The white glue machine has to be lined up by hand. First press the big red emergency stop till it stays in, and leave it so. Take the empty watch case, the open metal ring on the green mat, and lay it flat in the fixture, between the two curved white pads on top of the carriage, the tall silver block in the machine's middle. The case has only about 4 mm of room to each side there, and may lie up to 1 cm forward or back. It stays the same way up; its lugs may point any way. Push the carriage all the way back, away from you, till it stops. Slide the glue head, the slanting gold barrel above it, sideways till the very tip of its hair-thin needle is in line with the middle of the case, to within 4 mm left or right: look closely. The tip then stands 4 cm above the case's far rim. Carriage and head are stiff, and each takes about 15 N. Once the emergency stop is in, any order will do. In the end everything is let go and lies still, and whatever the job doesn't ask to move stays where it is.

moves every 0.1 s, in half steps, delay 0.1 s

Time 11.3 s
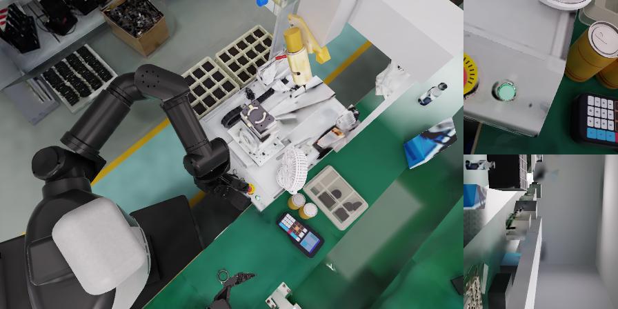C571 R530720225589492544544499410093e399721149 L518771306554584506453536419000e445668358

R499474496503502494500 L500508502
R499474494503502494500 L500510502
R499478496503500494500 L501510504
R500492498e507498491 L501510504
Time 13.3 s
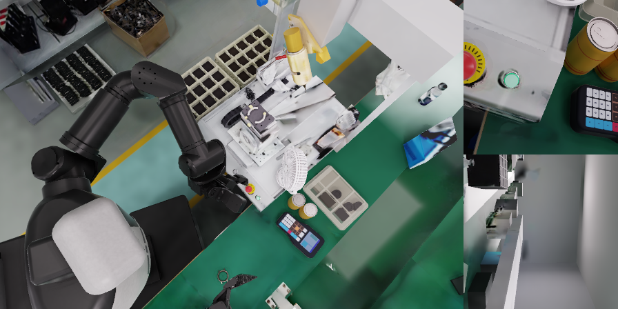C571 R530714224589486543544500410093e400720148 L513766303553584506453535419057e444666358

L495492495
L495492495
L495492495
L497494496
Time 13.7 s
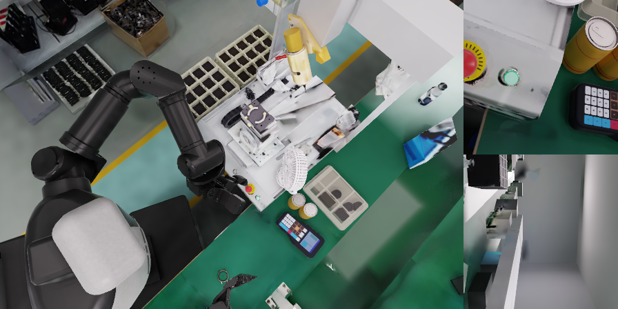C571 R530714224589486543544500410093e400720148 L512765302553584506453535419057e444666358

L498496498
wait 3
L501502492500502500500e502504500
L503512473498510500500e509514495
L505528445494520503500e519528487
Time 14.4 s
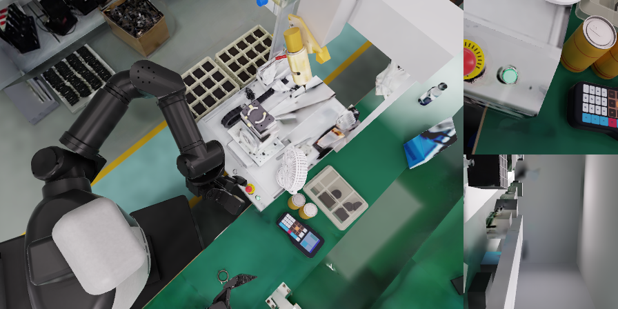C571 R530714224589486543544500410093e400720148 L512765301554584505451535420057e444666358

L502542419493530505500e525542479
L497552398491536505500e531556472
L489562382489540508500e532570464
L479566372489542509500e531580458
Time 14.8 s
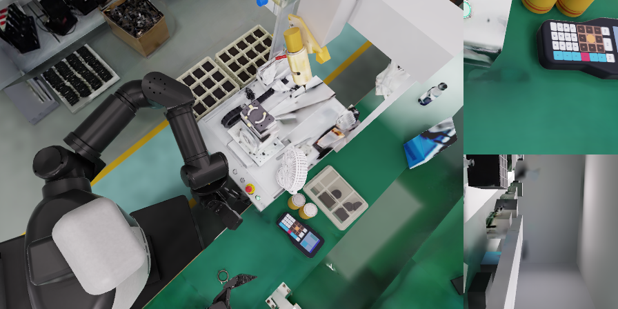C571 R530714224589486543544500410093e400720148 L513773284551585488433530432057e449675353

L473566368487540512500e526588450
L466564365488538514500e519594445
L461562374490534513500e512596440
L458556378488528514500e504596437
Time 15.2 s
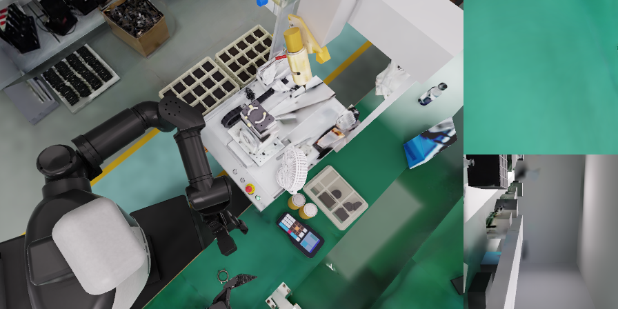C571 R530714224589486543544500410093e400720148 L509785261540587471416522451057e454690345

L457552391490522515500e494592436
L457546403492518515500e488586437
L459538415492512515500e484574442
L461532432492508515500e481562448
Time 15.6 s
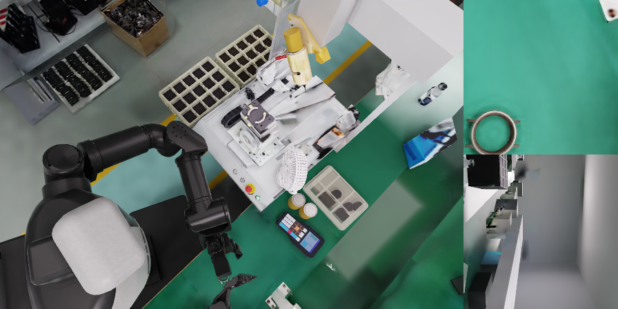C571 R530714224589486543544500410093e400720148 L500796238524588459406510467057e453710331

L467526448494504515500e480550456
L475518463496502513500e483538466
L484510474497502506500e489522477
L492504489e495510491
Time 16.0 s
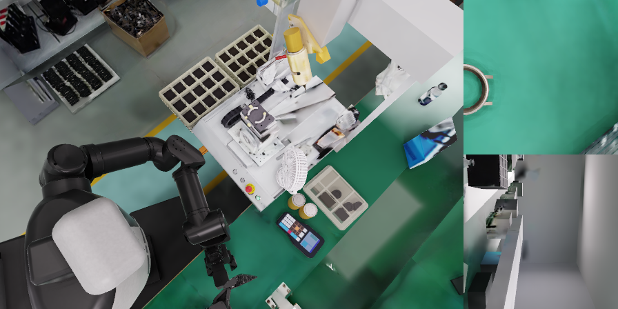C571 R530714224589486543544500410093e400720148 L495801228515588455404501470057e450719323

L496502497
hold
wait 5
L501506494
L500514486500502500500
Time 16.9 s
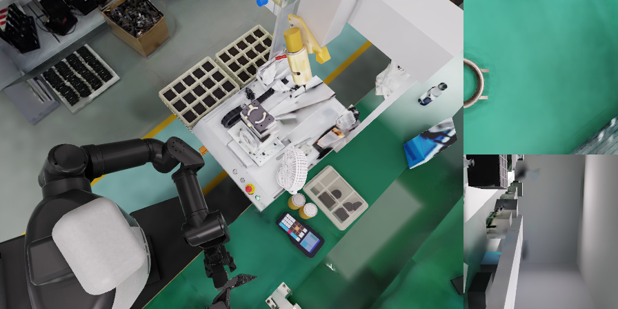C571 R530714224589486543544500410093e400720148 L494801227514588455404500471057e449720322

L498512488
L497512490
L499514490500504500500
L497512492
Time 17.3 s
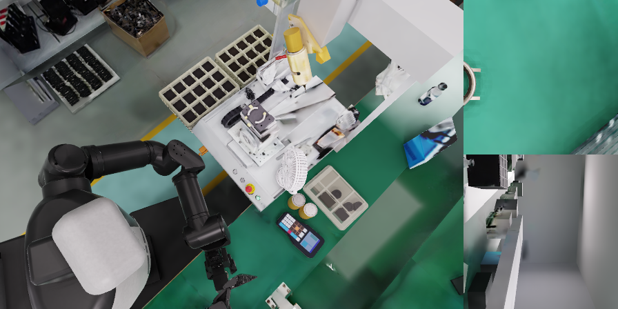C571 R530714224589486543544500410093e400720148 L494803225513588455404500472057e450720320

L498510500
L502510500
L500512500
L498514500
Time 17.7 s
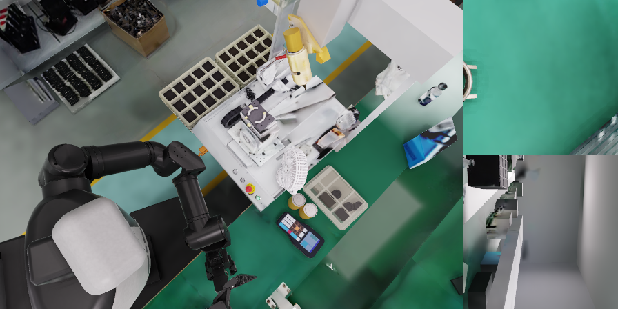C571 R530714224589486543544500410093e400720148 L494805224513588455404500473057e450721319

L498508500500500500475
L498504500500500500475
L498502498500500500481
L498502498500500500488
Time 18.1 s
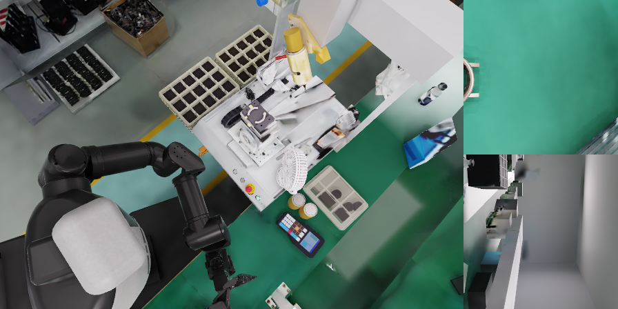C571 R530714224589486543544500410093e400720148 L494807225513588455404500473044e450721319

L500500500500500500488
L500500500500500500488
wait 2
L500488500
L500476500
L504468499
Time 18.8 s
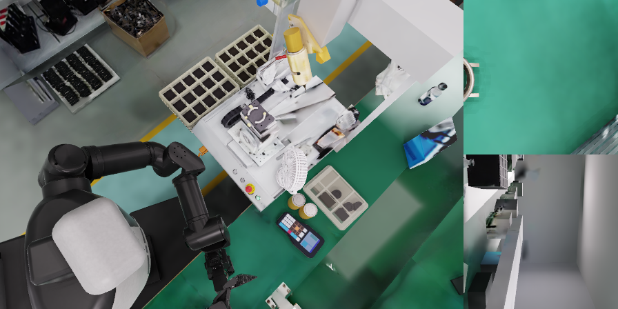C571 R530714224589486543544500410093e400720148 L493806224512588455404499473044e450721319

L506470501
L504482501
L504492499
hold
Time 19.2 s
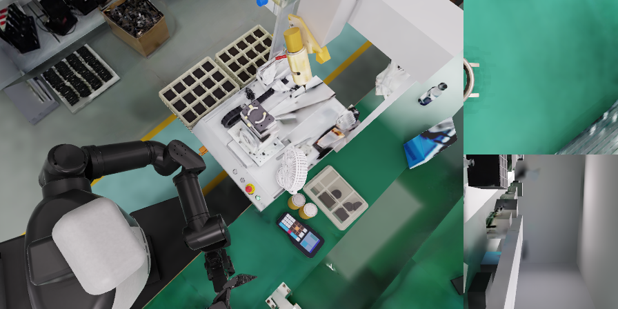C571 R530714224589486543544500410093e400720148 L494802224512588454404500473044e451720320

hold
L505496505e502496502
L517490520504502499490e509484511
L532482544506506497490e519468522
L549470568510506497490e525450537
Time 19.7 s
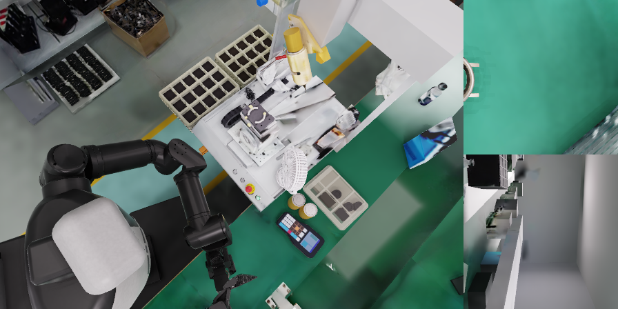C571 R530714224589486543544500410093e400720148 L496800227512589455403500474044e452717321

L560458589512508496490e528432545
L570440602514508496490e529416553
L576426621516508496490e526400557
L578406631516508496490e520386560
